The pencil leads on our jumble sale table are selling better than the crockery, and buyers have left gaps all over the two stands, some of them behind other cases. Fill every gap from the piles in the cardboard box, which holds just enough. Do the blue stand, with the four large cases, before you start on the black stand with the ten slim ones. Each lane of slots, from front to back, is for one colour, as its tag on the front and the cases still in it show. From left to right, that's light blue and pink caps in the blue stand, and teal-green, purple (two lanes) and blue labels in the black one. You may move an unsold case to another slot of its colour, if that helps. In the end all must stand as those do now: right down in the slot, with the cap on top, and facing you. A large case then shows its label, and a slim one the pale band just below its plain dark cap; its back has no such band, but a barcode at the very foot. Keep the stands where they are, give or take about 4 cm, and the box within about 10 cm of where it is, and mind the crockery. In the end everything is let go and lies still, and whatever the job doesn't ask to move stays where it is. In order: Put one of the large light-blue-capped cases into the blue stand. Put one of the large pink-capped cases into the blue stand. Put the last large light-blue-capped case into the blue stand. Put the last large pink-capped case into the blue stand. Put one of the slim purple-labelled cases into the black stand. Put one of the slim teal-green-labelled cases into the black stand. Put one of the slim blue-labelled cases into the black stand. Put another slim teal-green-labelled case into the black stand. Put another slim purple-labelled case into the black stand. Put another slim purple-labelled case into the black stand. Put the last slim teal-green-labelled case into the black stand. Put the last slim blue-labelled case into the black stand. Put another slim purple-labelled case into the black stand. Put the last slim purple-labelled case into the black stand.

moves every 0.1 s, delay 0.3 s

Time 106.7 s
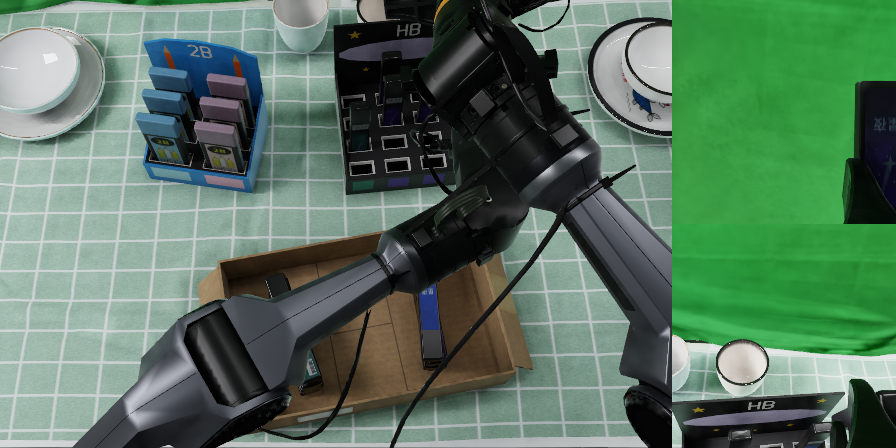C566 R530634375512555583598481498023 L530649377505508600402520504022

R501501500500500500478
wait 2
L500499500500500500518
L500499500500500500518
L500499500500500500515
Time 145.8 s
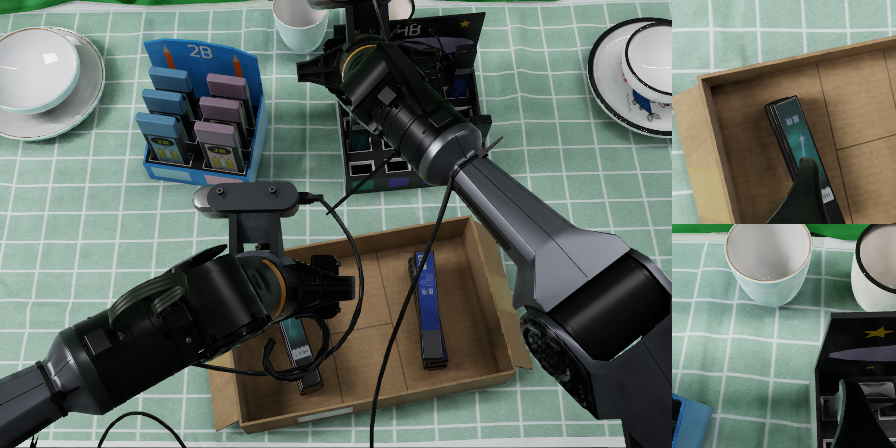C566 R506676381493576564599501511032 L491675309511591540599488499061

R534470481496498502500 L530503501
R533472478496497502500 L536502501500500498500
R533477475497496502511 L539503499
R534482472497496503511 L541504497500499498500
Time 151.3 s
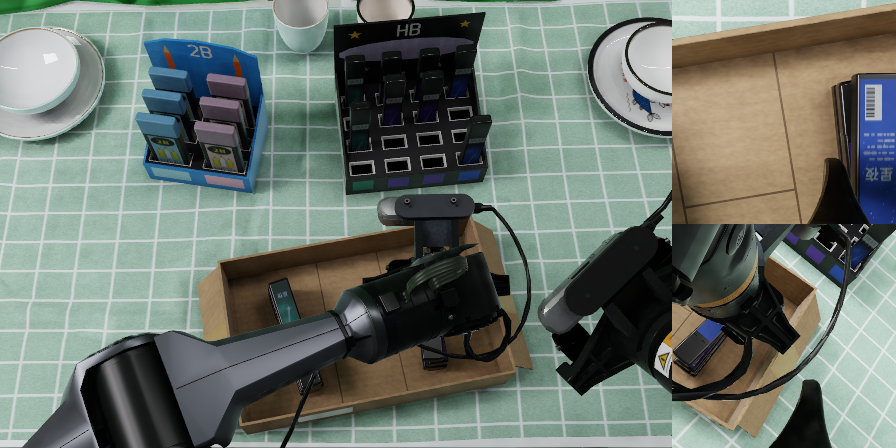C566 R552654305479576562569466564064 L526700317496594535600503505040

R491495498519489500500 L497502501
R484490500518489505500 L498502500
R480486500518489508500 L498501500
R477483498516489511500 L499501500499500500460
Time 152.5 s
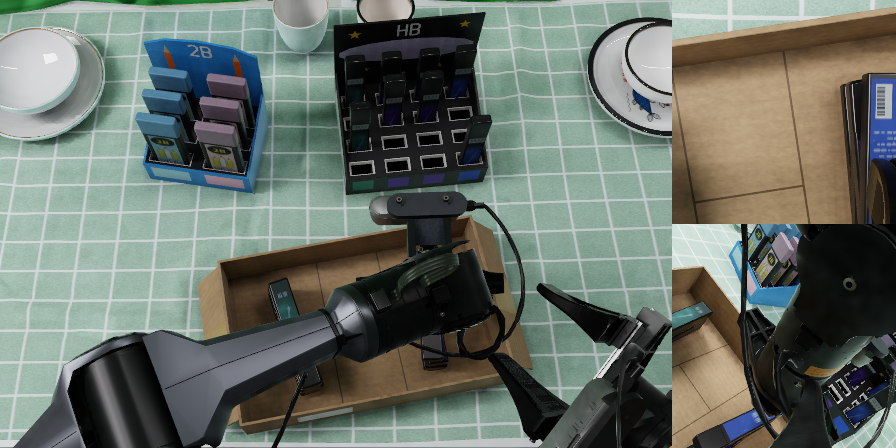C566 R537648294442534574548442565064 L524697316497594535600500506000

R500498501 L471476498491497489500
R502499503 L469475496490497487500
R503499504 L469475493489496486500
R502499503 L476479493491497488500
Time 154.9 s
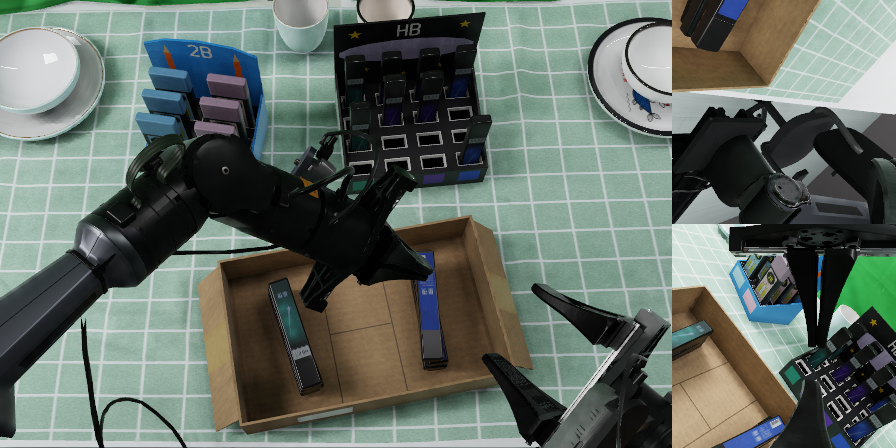C566 R535646294439531573549442565064 L522660310573568492557445561000

L511492505498498495500
L510493505498498496500
L507493505500498497500
L505494504
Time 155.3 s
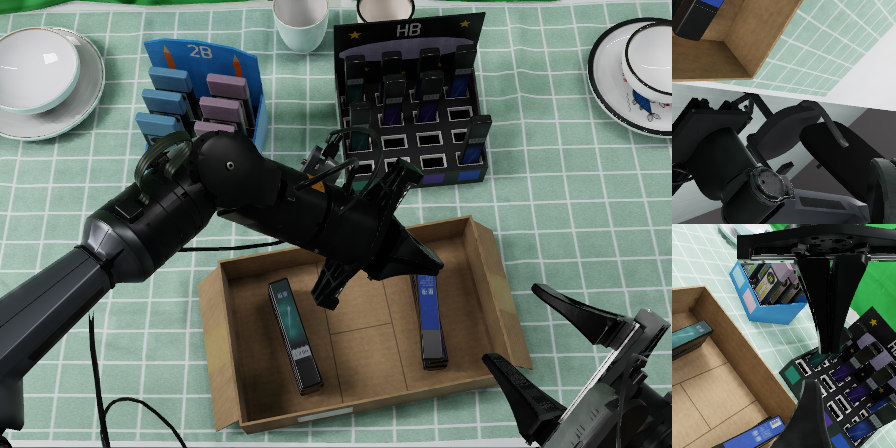C566 R535646294439531573549442565064 L525659311576564491554445564000

L504495503
L504495502
L504495502
L503495501
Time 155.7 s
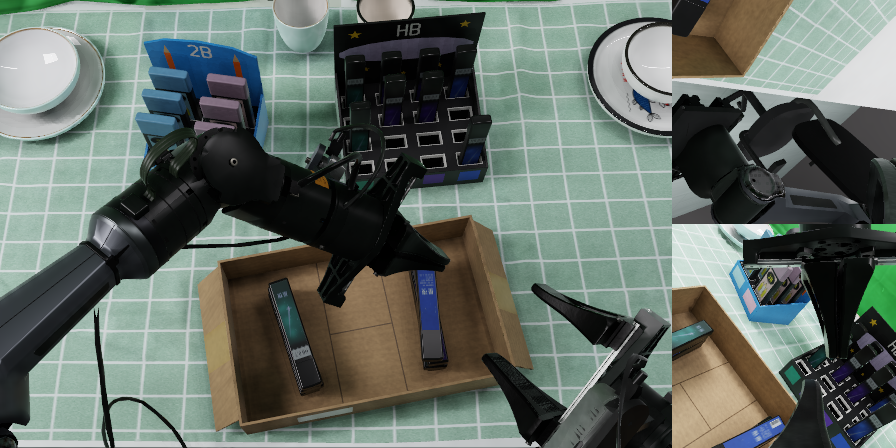C566 R535646294439531573549442565064 L526659312577563491552445565000

L503496500
L502498500
hold
hold
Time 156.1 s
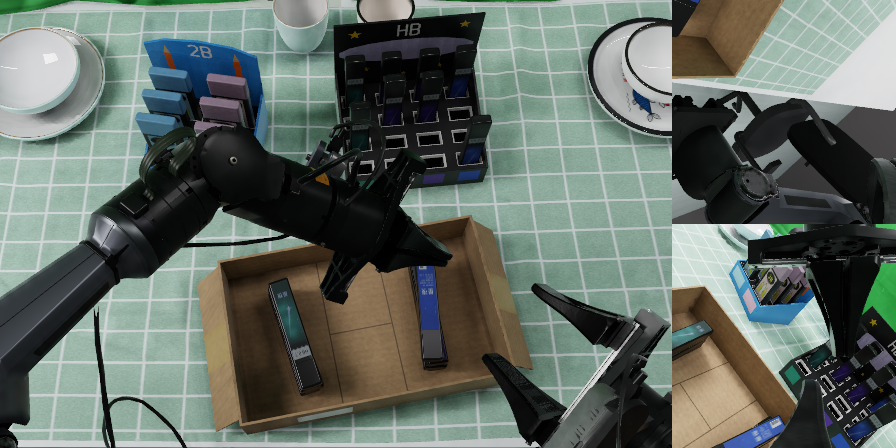C566 R535646294439531573549442565064 L526658313578562493551444565000

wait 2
R503500502500502500500 L500504497500502501514
R505500505500503500500 L500506495501503503507
R513499511500508500500 L500513490504506508509
R519499516501512500500 L499520485507509513505
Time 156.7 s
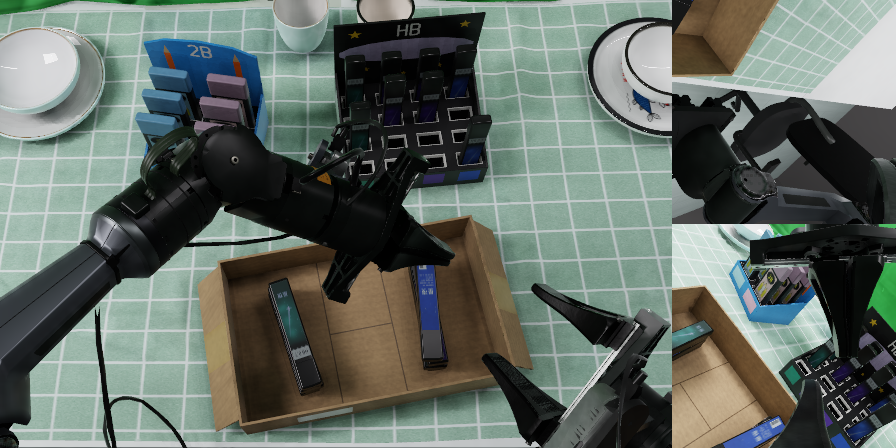C566 R535646294439531573549442565064 L527657313578562493551444565002

R525500518500515500500 L498526483510511517517
R531500521500518500500 L496529483511512520513
R537499521500521500500 L494528486512512520519
R537499519501520500500 L492526488513511520513
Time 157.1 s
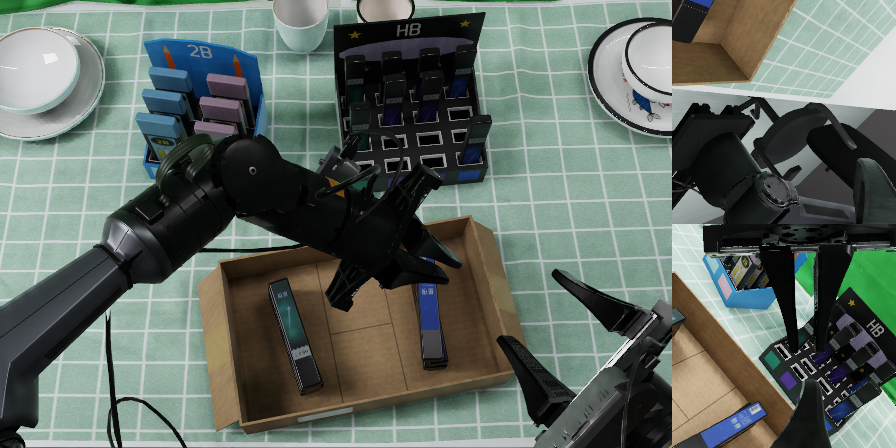C566 R540647298448531579556442559064 L528661309573568491559445559015

R524500511500513500500 L492519492509508515507
R524499510501512500500 L492517495510507514514
R522498508501511500500 L493515498511507513513
R518499506501509500500 L493513498510506512507
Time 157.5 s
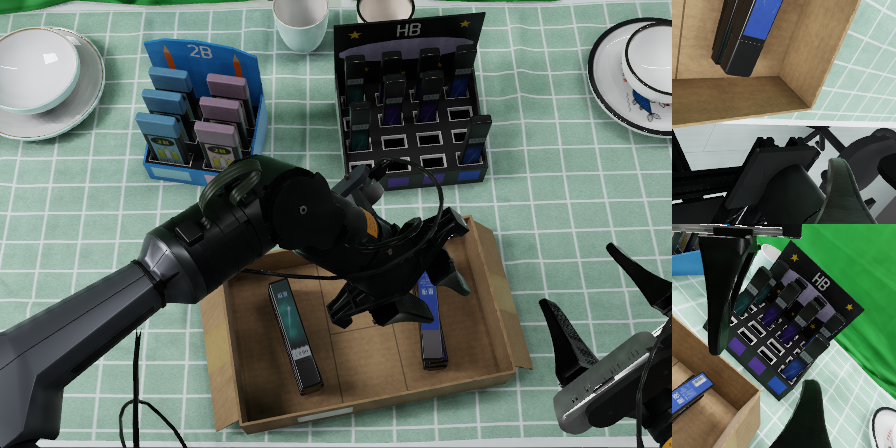C566 R551647305467531589567442545064 L528669304557582493576451544037

R512498504501506500500 L493512499512507514514
R511498503501505500500 L493512501515508515513
R508498502500504500500 L494511503518508516508
R504498501 L494509506520508516500
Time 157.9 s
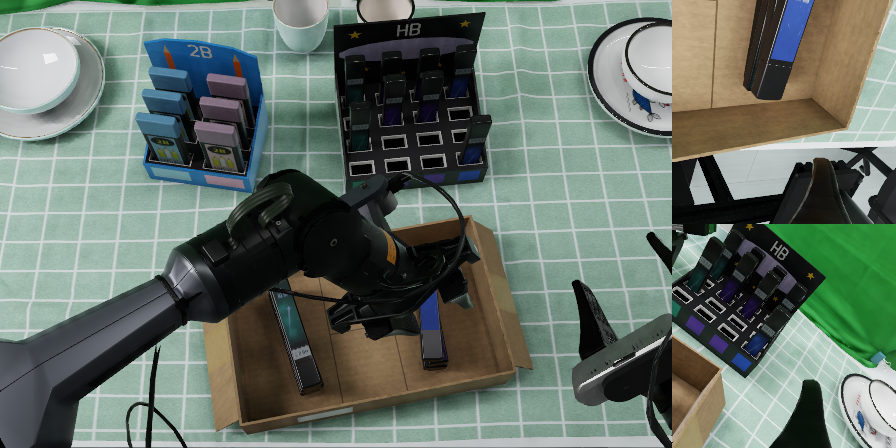C566 R558647307478531593573442537064 L527674302546589498584457533053

L495505508521507516500
L497501510522507515500
R499498500 L498498510520506512500
R499498500 L498496510518505510500
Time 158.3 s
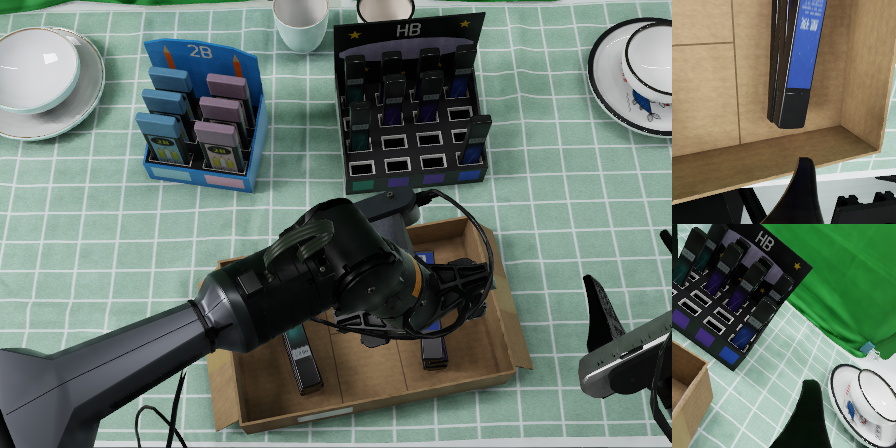C566 R561647308482531593574442533064 L527678302533594512592465517064

R499498500 L498496509515503508500
R498498500 L498496508512502506500
R497498499 L498496507509501505500
R498499499 L497497506506501504500
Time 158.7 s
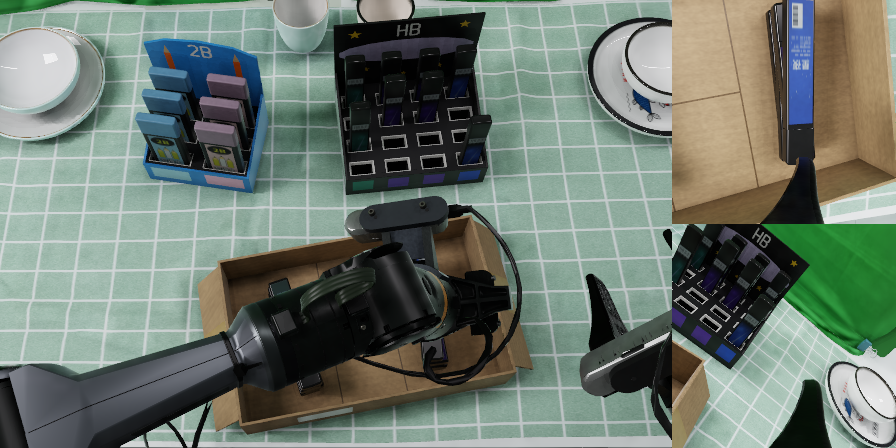C566 R561647308483531594574441533064 L528678303524593529596474503064

L496499505504500503500
L495500504503499503500
L495500503502499503500
L495500503502500503500
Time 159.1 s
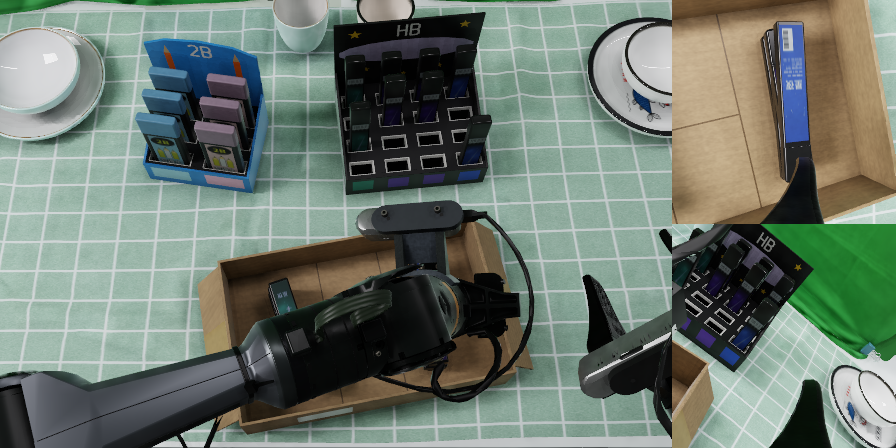C566 R560647308482531593574441534064 L529677304522591535597476499064

L495500503
L496500503
L497500502
L498500501
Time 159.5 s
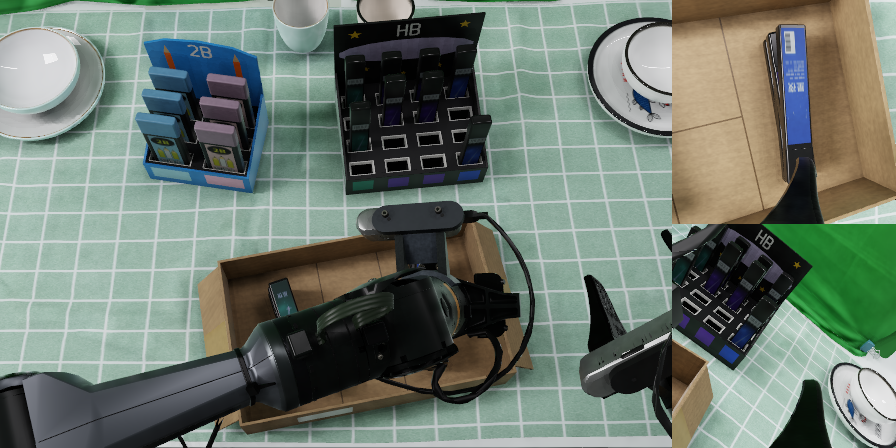C566 R561647308482531593574442533064 L528677305521591537597477499064

hold
hold
hold
L500504503499499501495
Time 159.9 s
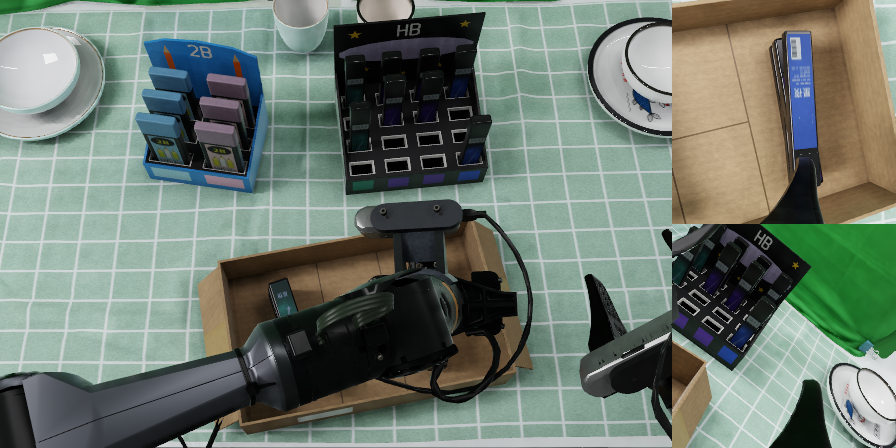C566 R561647308483531593574442533064 L527677305520591538598479499064

L500508507499499502495
L500520515498499505482
L500529523497499508485
L500524519498499506493
L499526518497499507494
L498528519496498507494
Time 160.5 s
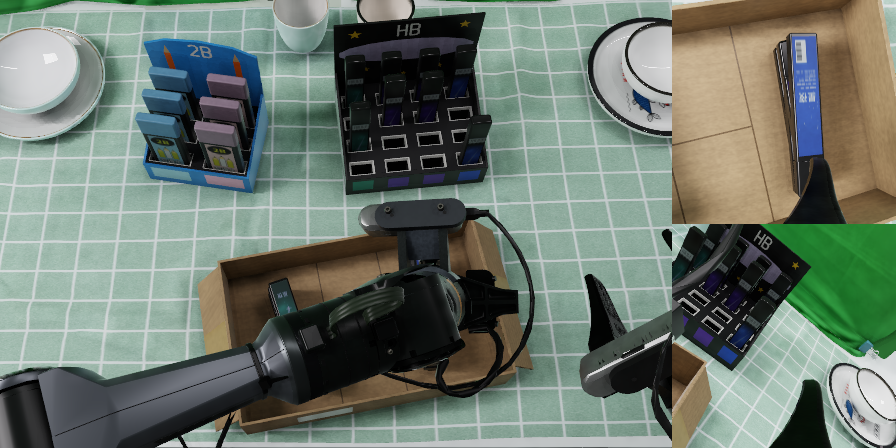C566 R561647308483531593574441533064 L528681307517591537598482500049

L499528519496499507500
L497531515495498508500
L497532511495498509500
L498528506496498508500
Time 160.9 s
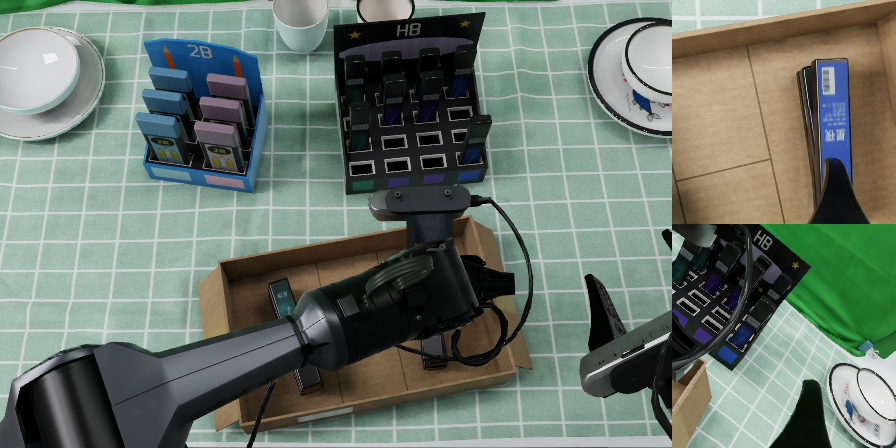C566 R561647308483531593574441533064 L527690314508593535600491501040

L499523502496498507500
L499515501498498503500
L500511500
L500506500
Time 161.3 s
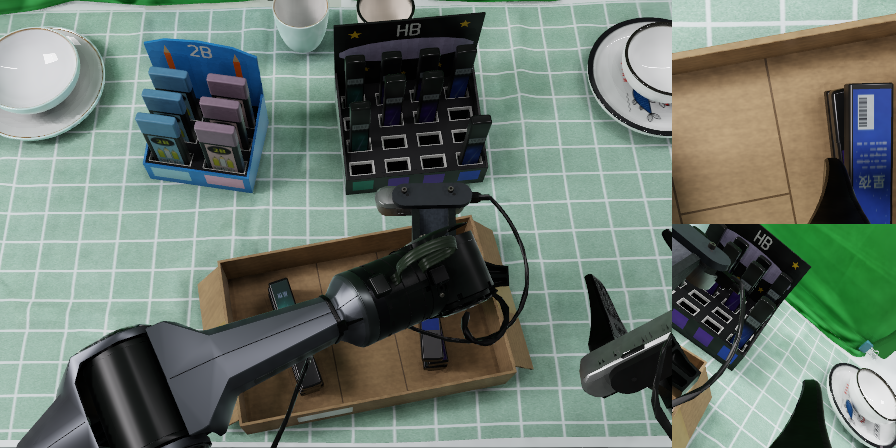C566 R561647308483531593574441533064 L526700318498595531600501503040

L499505500
L500504500
L500504501
L500503501
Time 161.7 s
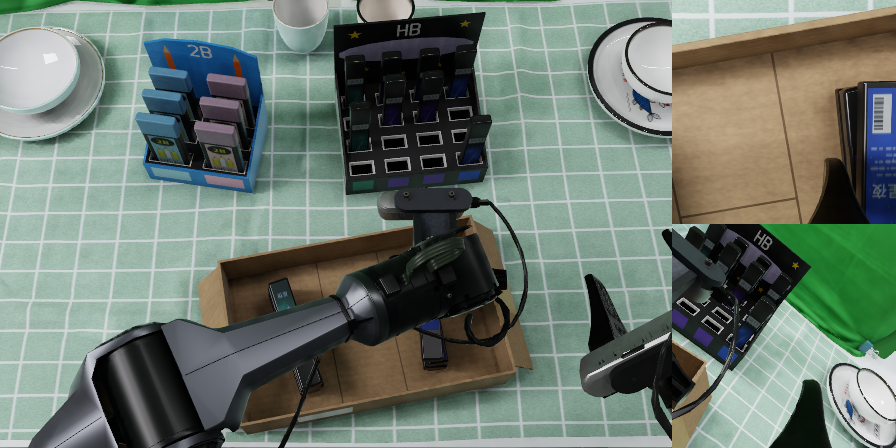C566 R561647308483531593574441533064 L526703318496595530600503504040

hold
hold
hold
L500500500500500500460
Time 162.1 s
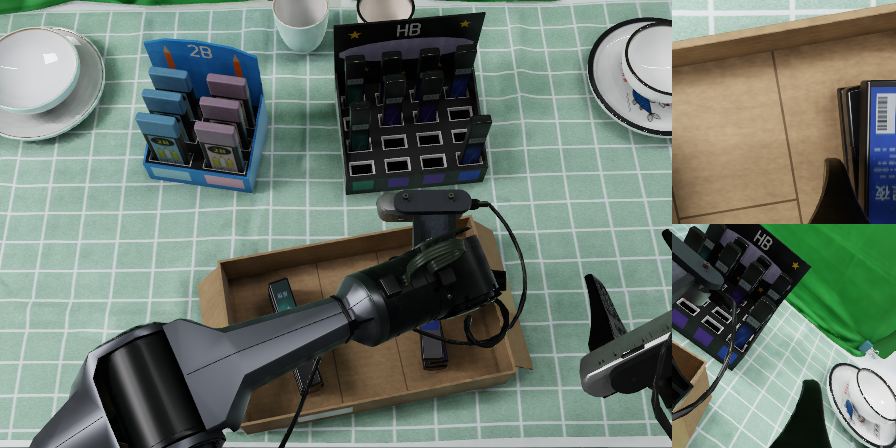C566 R561647308483531593574441533064 L526704318496595530600503504040

L500500500499500500460
L500500500499500500475
L500500500500500500478
L501500499500501500478
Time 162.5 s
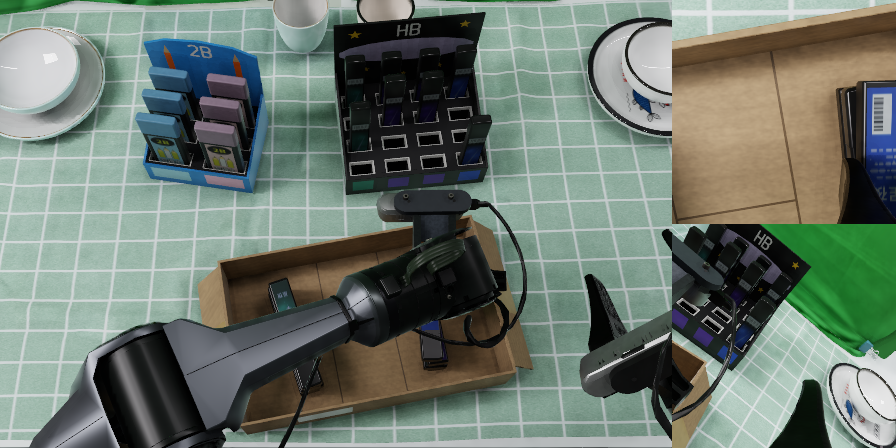C566 R561647308483531593574441533064 L526704318496595530600503504024

L500500499500501500478
L500493500500501499490
L500487500501501497490
L497473499501501493490
L494459500501501490490
L494458500501501489490
L485462500497499489490
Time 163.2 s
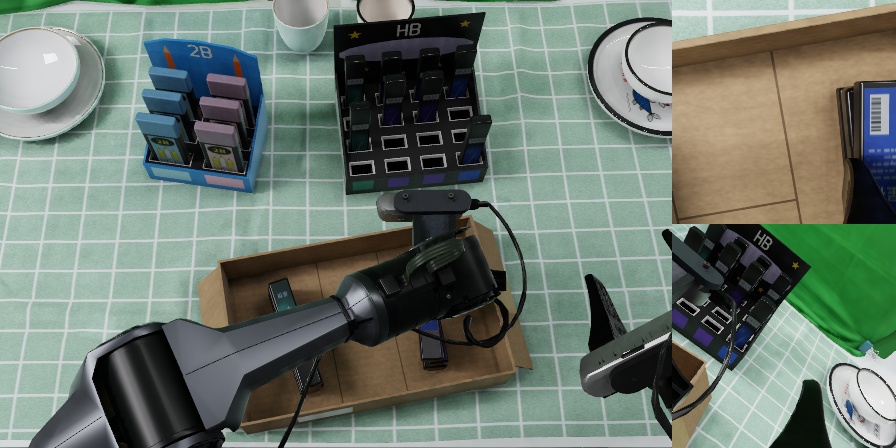C566 R561647308483531593574441533064 L526703317497595530600502504022

L475468498493498489490
L468469498491496488490
L478477498494497491490
R497500500501498500500 L479476495494497489490
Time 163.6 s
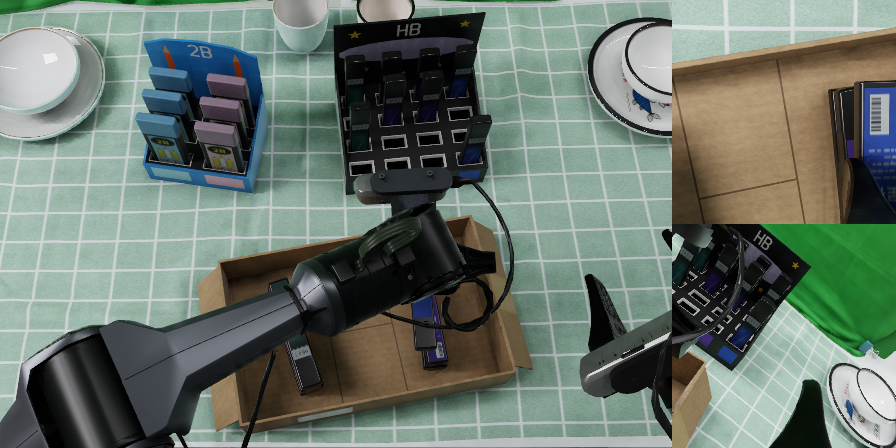C566 R561647308483531593574441533064 L522691318506596528600492505022

R494500499501497500500 L476475492492497487490
R492499499501496500500 L476474491492496486490
R484499496502492499500 L479471490491495483490
R475499493502487499500 L483470487491494481490
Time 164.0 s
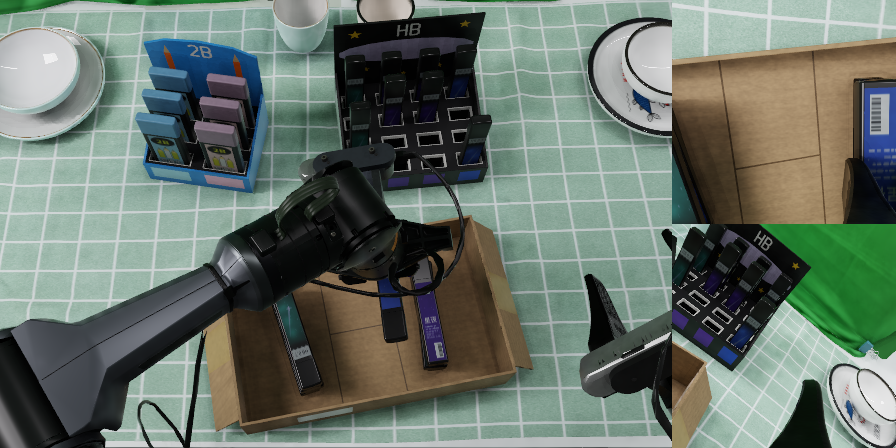C566 R560646308482531593574442533064 L513684317514597520598483511022

R466498488503482499500 L492470485490494479490
R462498485503480498500 L500470485490494477490
R459498481504478498500 L509471488490493477490
R461498480504478499500 L515471490490493477490
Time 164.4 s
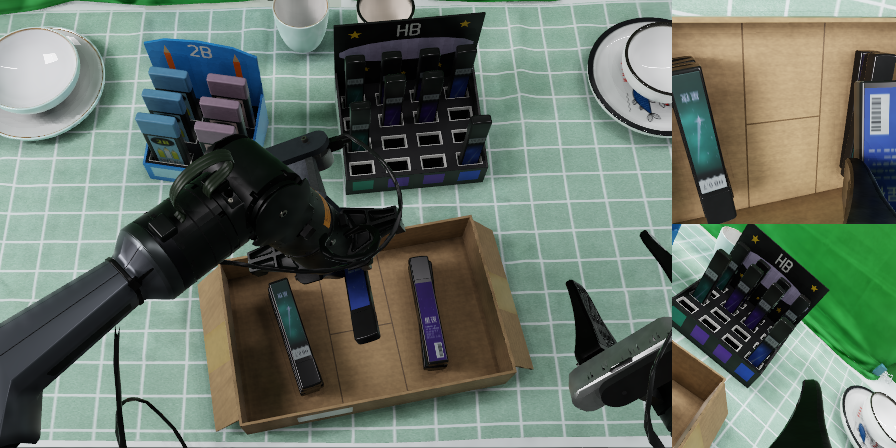C566 R555645306473529592570441539064 L506675314530595511592468522022

R466499479504480499500 L522472493489493477490
R468499479504481499500 L526471495489493477490
R475499482503485499500 L528472499489493478490
R484500488503490499500 L528475501489493481490
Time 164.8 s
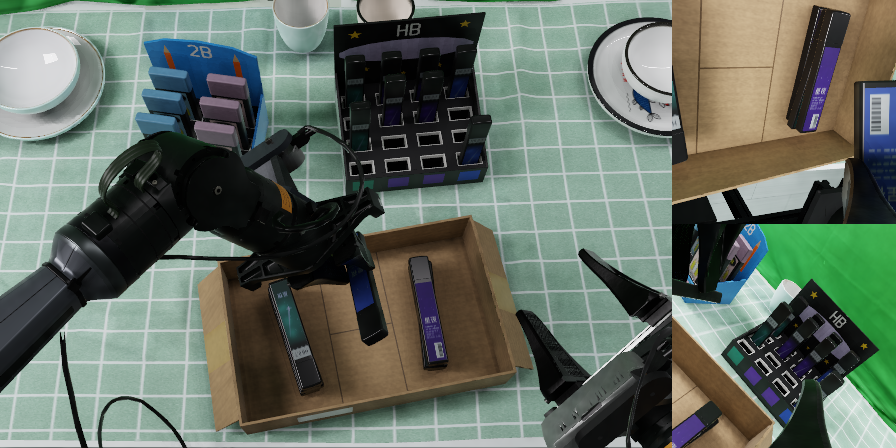C566 R543644301452525584559439553064 L508667311551586503580452535022

R490501492502494499500 L524481502491495485490
R494502495501496499500 L521484503493496488490
R497502498 L518486504494496490490
R499503500 L516487504495496491490
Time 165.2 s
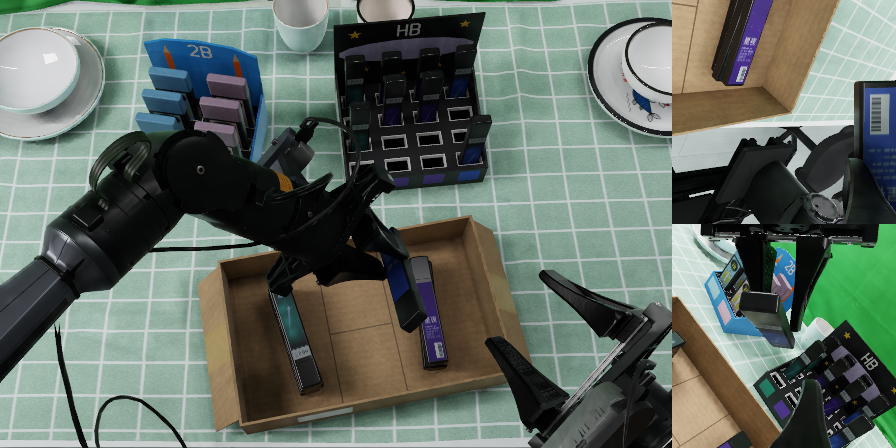C566 R536643296440523577551437559064 L516659311568573497565441548022

R499503499 L513488504496497492490
R498504498 L512489503496497493490
R499504499 L510489502497498494490
R500503500 L510490503497498495490
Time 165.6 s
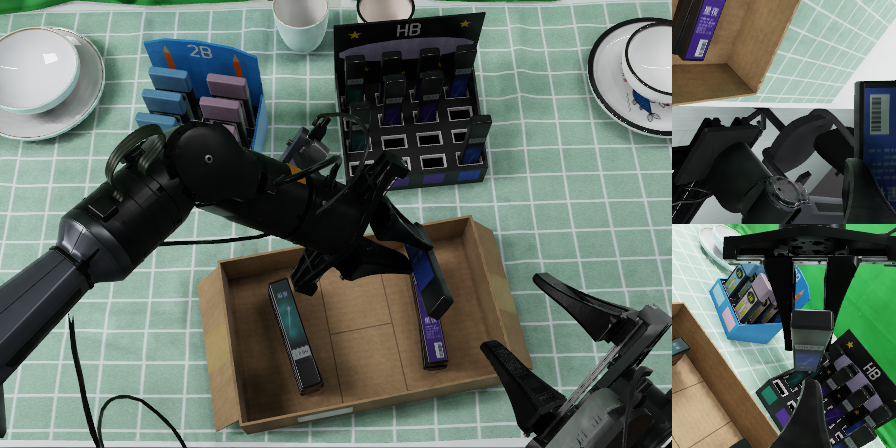C566 R535643295438522576549436559064 L520656312574567495558439554022

L510490503497498495490
L510490503497498495490
L507491502498498496490
L505492501500499497490
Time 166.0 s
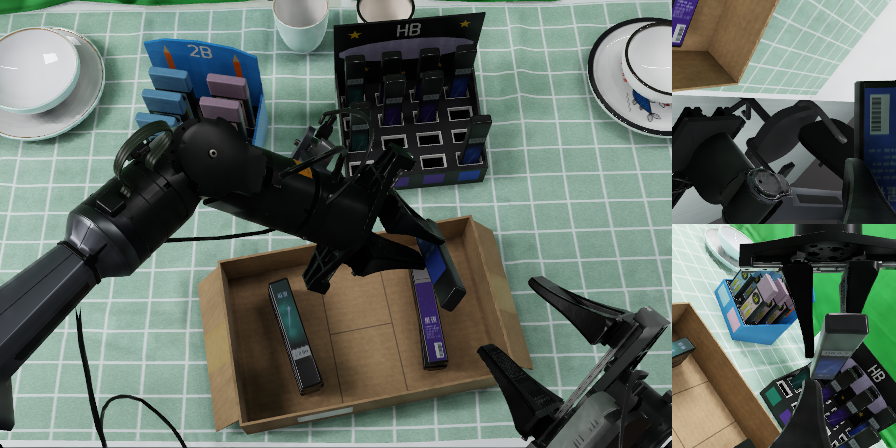C566 R534643294437522575548436560064 L523655313577563494554439558022

L503493501
L503494501
L503494500
L503494500
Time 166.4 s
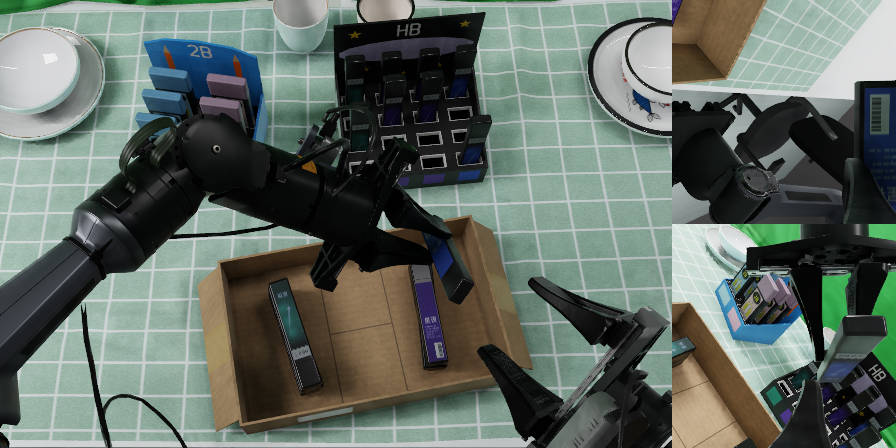C566 R534643294437523575548436560064 L524654314579561494552439560022

L503494500
L502496500
L501497499
hold
hold
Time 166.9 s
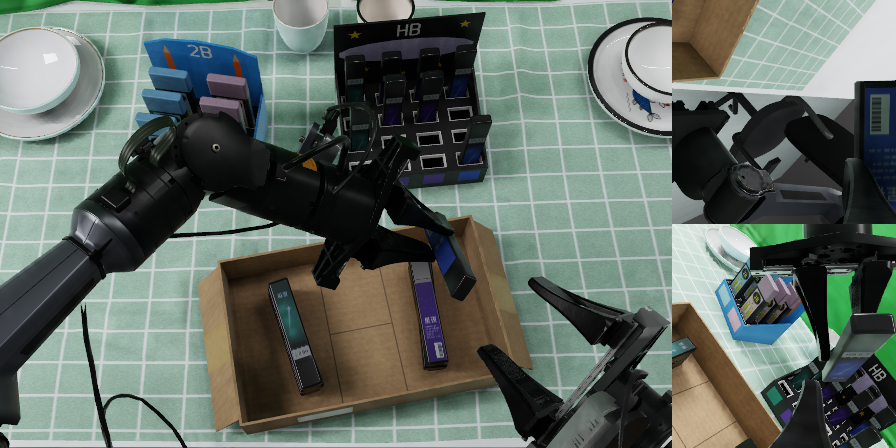C566 R534643294437523575548436560064 L525653314580560495551438560022

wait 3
R499500501
R499500502
R495499504500500500491
R490498504501498499491
R481497509501498500479
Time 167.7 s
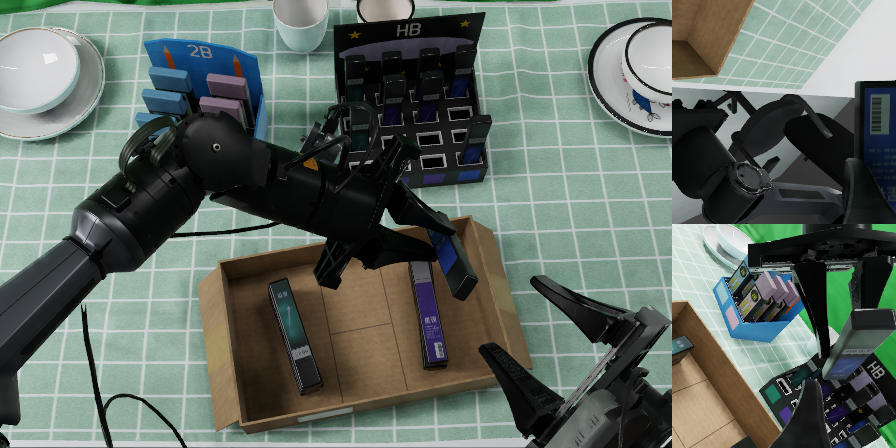C566 R535643295439523576549436559064 L525653314580560495551438560022

R474494513500497501484
R474492514500497502492
R477491513501497502500
R483492509501497502500
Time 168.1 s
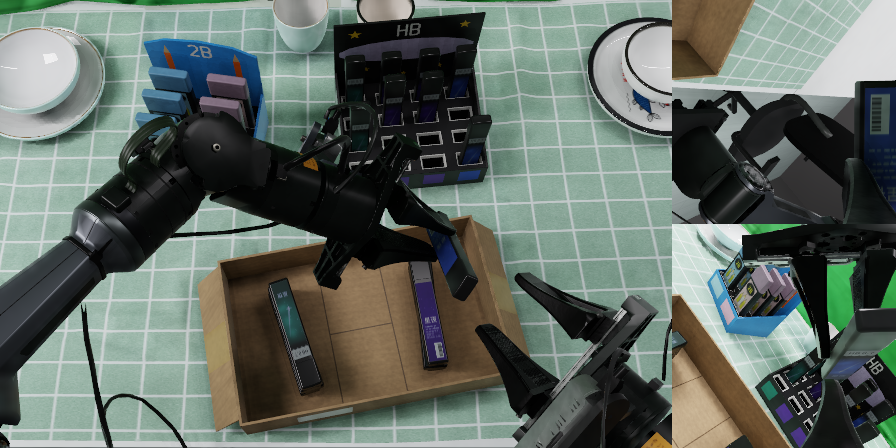C566 R532645298440525577549436559044 L525653314580560495551438560022

R488493507501498502500
R493493504
R496493501
R497493500
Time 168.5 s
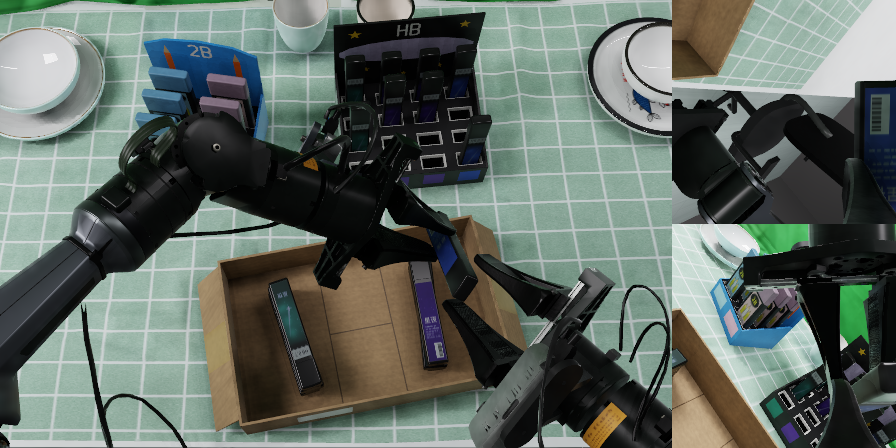C566 R526645302439525575548437560040 L525653314580560495551438560022

R498493500
R498493500
R498493499
R498495499502499501460
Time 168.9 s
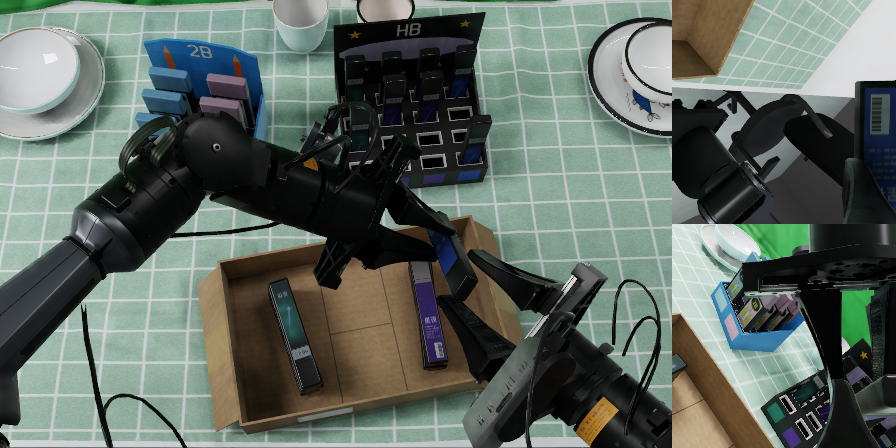C566 R525645303439525575549437561040 L525653314580560495551438560022

R499497500501499500460
R499499500501499500475
R500499500501500500478 L500502499
R500499499500500500478 L500502499
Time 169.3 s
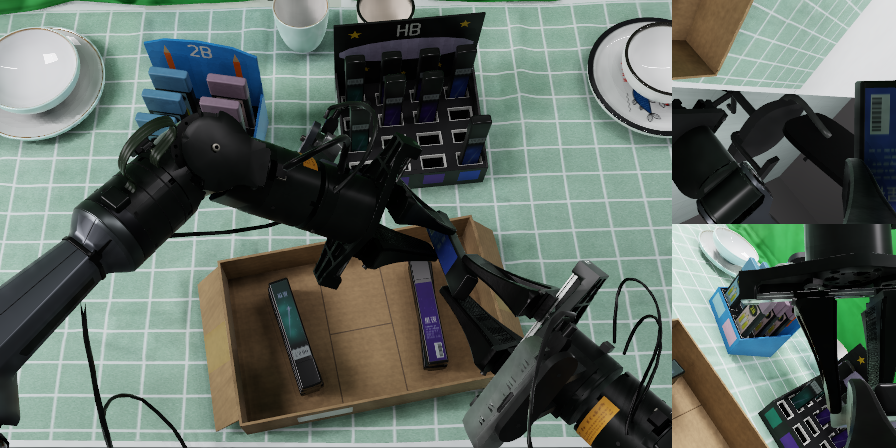C566 R524643303438524575549437560024 L525652314580560495550438560022

R500499499500500500478 L500502499
L500502499
L500502499
L500502500499500500518
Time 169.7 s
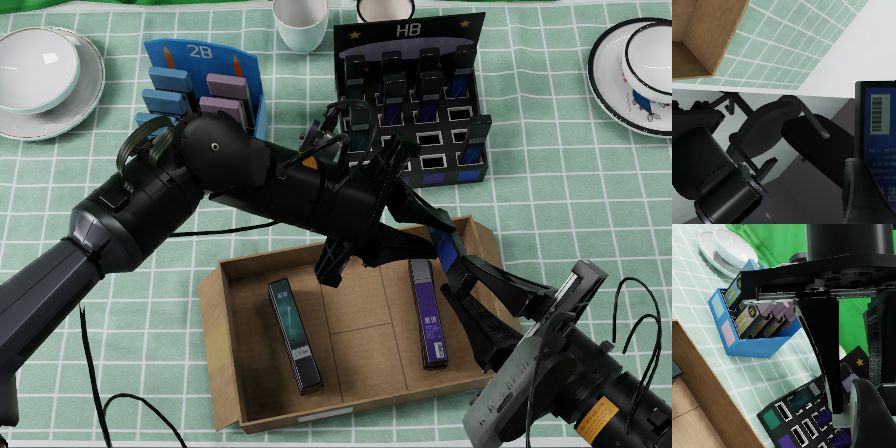C566 R524643303438523575548436560022 L525652314580560495550437560022

L500502500499500500518
L500502500499500500515
hold
hold
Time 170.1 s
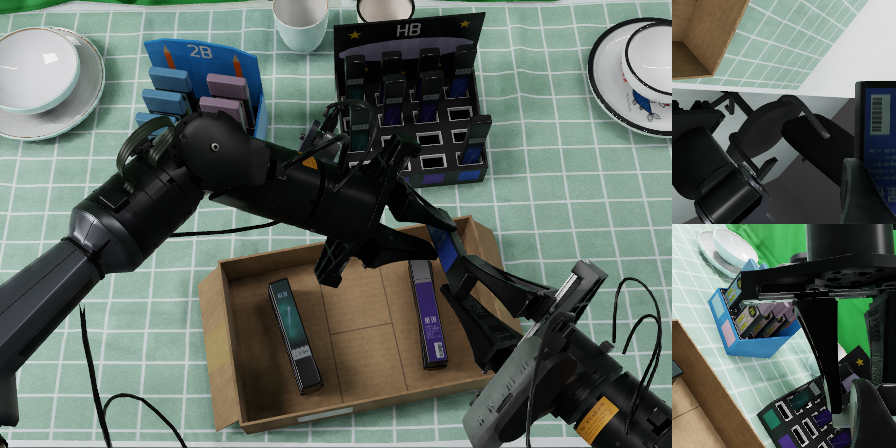C566 R524643303438523575548436560022 L525652314580560495550437560031

hold
L500502500
L494498501
L488495501
R500498505499502501490 L474495497502500504500
R501496509498504501490 L462495494505500508500
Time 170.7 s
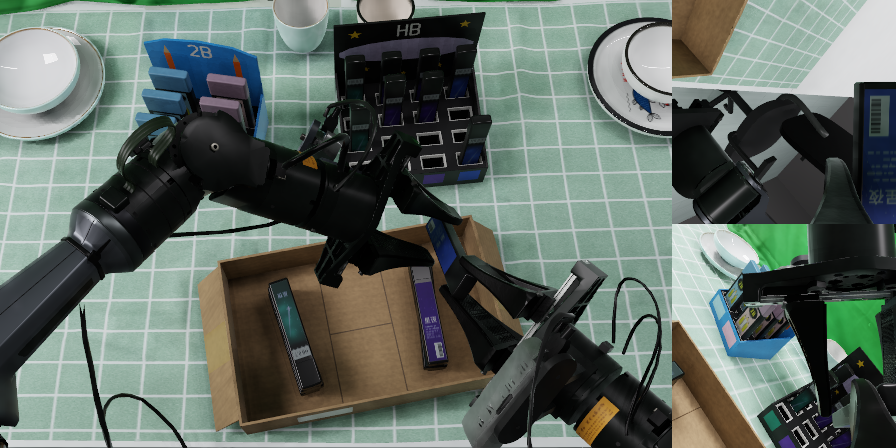C566 R524643303438523575548436560022 L525652314580559495550437560039

R500496509498504501490 L467495494506501508500
R501494519495508502490 L467505491508501511509
R502492528493512502490 L465514488510501514509
R503492528493512502490 L468515489509501514500
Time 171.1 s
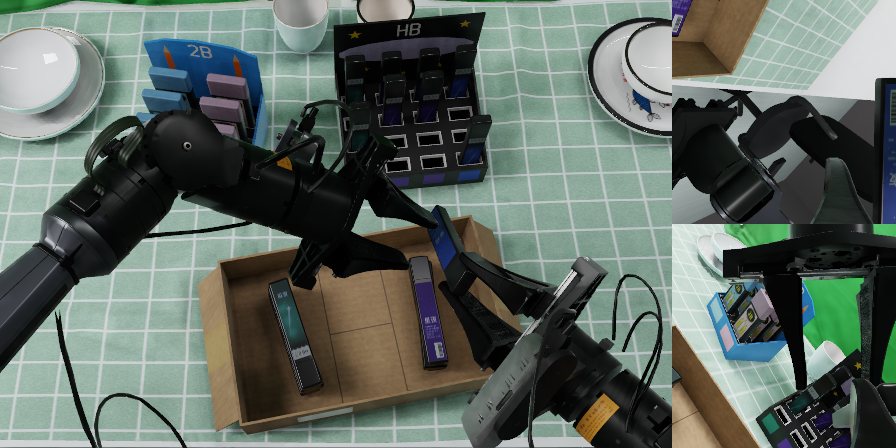C566 R524641303438523575549437560022 L518651313578562495553439558039

R504493532492514503490 L466516490511501515506
R504494537490515503490 L464516490512501516505
R504495534491514503490 L467515490511501514500
R504497536490514503490 L465514492511501514506
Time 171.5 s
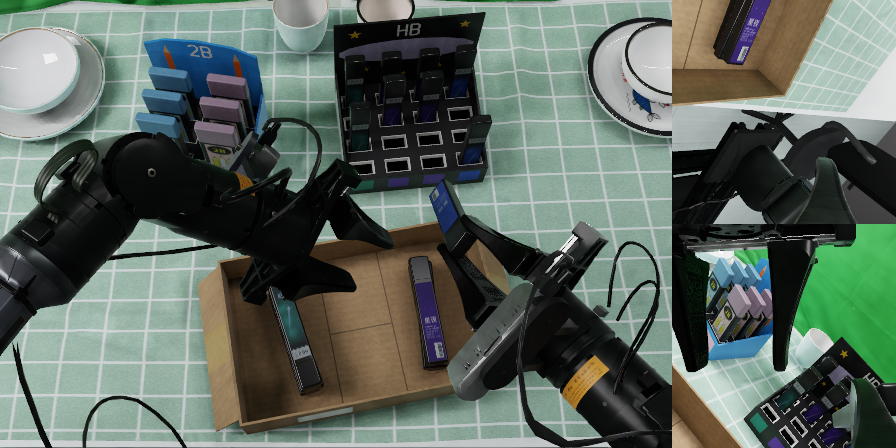C566 R524638311446526580558443558022 L508655309569573499562442552048

R505499539490515503490 L463514493512501515506
R505499535491514503490 L466512495512501513500
R506502536490514503490 L464512496513501514506
R507504539489515504490 L461512497514501514506
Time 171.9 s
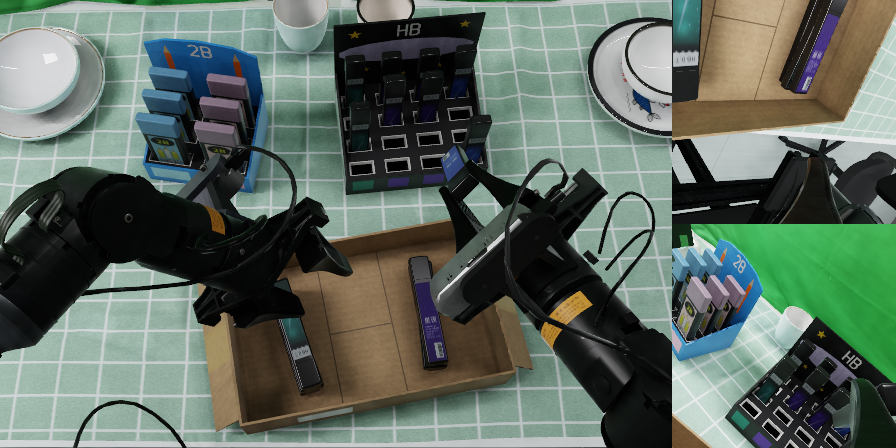C566 R525635322458533585569451553022 L498661304556583505573448545056

R507505535490513503490 L466509499513500513500
R508508536489513504490 L464508501514500513500
R509510539488514504490 L461508502515501514500
R508510534490512504490 L465507503513501512500
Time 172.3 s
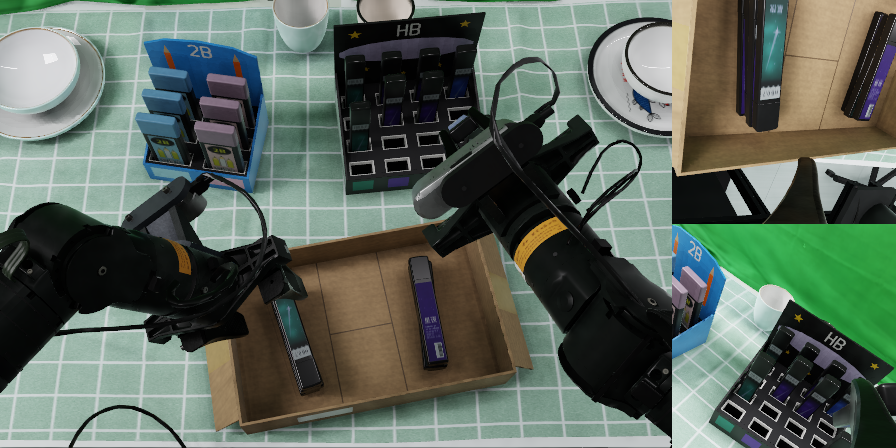C566 R526636335470541586579460547022 L486667301543590513582456537063

R508513535489512504490 L465506504514501512500
R509515537489513505490 L463505504515501513500
R509514535489512505490 L466504504514501512500
R511517535489512506490 L467502506514501511500
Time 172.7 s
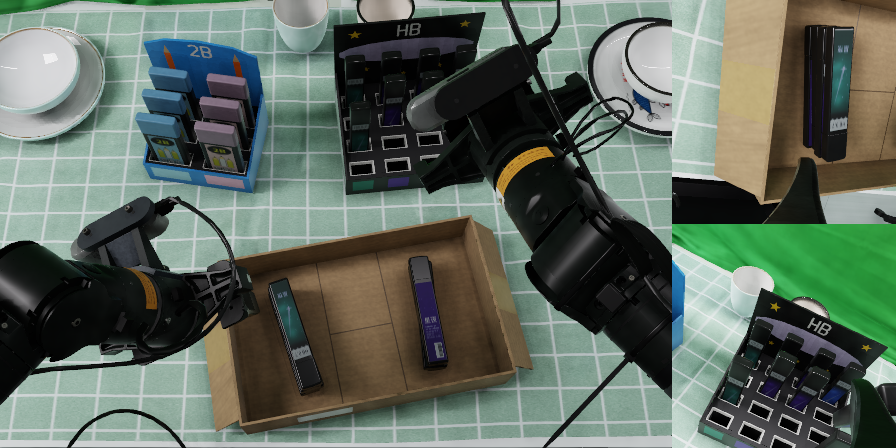C566 R528638346480551584587469539022 L474671299529593523588464530063

R512519536489512506490 L469501506514501511500
R511519535489511506490 L472500506513501510500
R512522535489510507490 L478499506511501508500
R513524535489510508490 L484497506509500505500
